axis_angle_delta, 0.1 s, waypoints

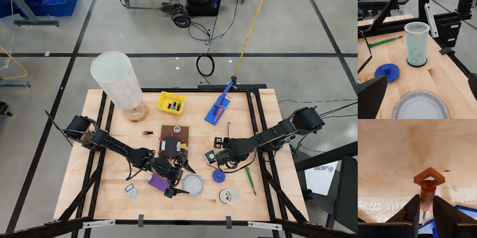R 23 -256 47, 53 -4 -85, 11 99 3, 11. L -196 -37 149, -33 -86 -40, -94 35 1, 80. Camera -253 6 932, 41 1 -91, 1 -100 -1

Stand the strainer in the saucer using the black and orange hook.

right position: -2.5 0.4 2.3; rotation: 0.47 0.80 -0.37 9.7; gripper: 0.0
left position: 0.0 0.0 0.0; rotation: -0.52 0.49 -0.70 0.1
